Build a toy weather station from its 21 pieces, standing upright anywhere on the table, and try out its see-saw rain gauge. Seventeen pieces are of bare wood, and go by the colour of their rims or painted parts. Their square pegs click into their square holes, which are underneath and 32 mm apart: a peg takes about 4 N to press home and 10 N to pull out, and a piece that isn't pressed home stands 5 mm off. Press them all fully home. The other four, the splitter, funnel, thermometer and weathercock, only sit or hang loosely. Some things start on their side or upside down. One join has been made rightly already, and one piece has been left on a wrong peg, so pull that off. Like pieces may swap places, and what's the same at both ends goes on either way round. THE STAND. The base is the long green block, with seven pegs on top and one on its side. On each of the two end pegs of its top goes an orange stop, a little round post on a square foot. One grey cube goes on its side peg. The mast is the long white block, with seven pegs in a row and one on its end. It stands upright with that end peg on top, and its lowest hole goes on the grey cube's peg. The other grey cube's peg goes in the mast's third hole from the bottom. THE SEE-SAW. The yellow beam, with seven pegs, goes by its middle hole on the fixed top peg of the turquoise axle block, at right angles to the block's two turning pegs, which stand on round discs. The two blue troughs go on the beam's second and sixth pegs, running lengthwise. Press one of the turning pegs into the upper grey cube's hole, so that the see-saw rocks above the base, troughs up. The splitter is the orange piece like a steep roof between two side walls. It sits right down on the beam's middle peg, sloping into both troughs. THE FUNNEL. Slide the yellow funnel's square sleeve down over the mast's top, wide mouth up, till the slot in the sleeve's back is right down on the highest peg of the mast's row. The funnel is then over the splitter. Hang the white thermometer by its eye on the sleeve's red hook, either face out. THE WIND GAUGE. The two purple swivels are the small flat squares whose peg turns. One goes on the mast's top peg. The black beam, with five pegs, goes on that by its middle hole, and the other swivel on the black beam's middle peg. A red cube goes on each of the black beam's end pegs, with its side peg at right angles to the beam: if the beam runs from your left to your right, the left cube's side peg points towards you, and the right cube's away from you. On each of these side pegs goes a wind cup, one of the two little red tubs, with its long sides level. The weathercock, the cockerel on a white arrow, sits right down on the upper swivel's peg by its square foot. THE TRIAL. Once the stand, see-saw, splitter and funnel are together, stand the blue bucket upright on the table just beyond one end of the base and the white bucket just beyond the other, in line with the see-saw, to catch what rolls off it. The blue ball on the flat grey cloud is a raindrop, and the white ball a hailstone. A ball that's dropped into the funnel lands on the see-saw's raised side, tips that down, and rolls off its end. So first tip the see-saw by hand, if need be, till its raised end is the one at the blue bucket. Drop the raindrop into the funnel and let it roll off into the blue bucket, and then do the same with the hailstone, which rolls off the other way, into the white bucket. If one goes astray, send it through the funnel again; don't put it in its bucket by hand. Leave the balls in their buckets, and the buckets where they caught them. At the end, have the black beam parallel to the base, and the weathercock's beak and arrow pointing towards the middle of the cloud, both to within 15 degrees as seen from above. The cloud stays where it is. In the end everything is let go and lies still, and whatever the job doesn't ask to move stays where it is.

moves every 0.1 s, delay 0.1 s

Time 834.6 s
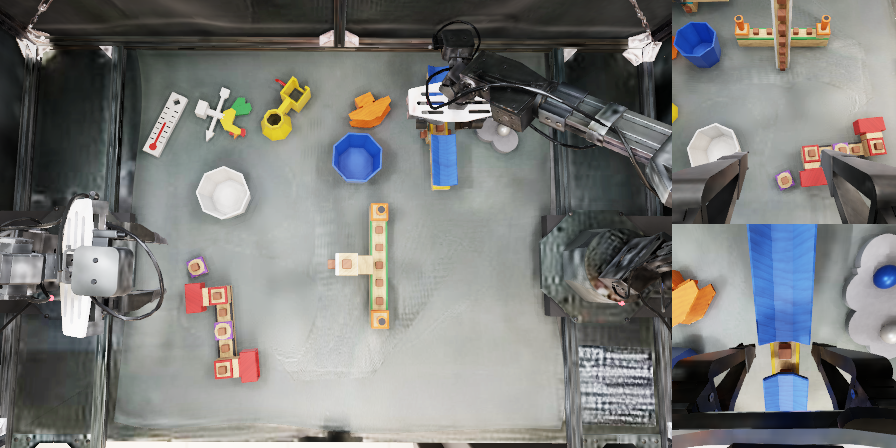C584 R549704315499600502400499501055 L446652252558581499502500600055

R498471503500500501500
R498477502
R499482502500500501500
R499494502500500501500
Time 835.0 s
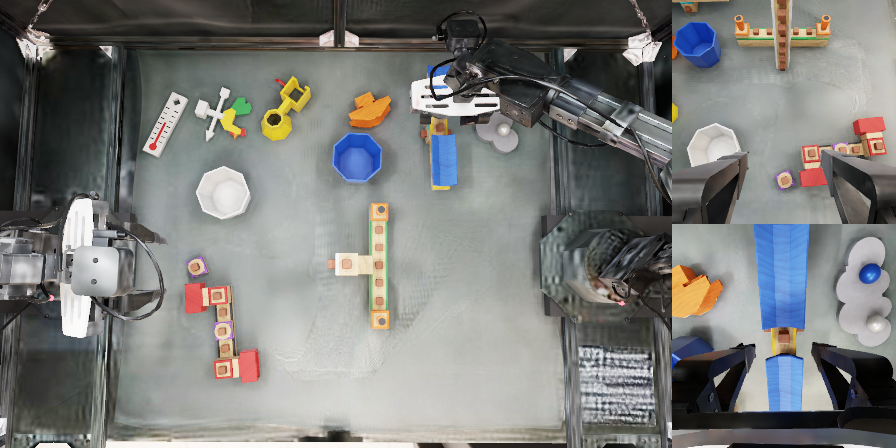C584 R550697314500600501400500501055 L446652252558581499502500600055

R500504502500501500500
R499504503
R500503502
R501501501
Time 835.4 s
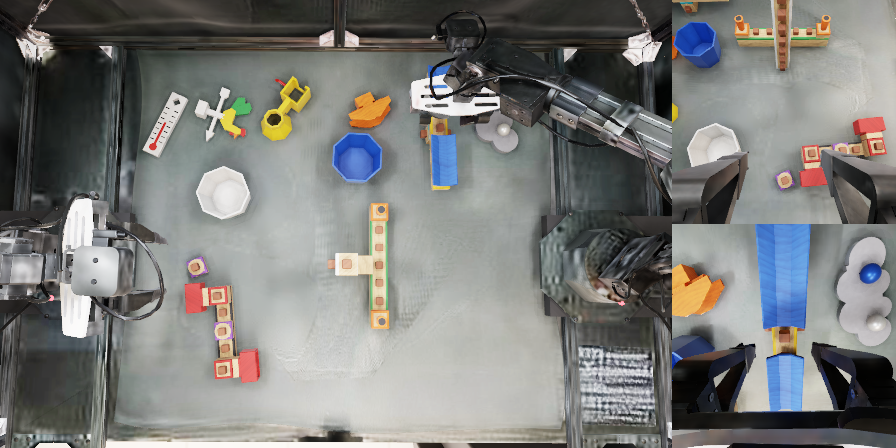C584 R550697314499600500400499500055 L446652252558581499502500600055

hold
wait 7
R500509501499500501500
R500517502
R500524501500499500500
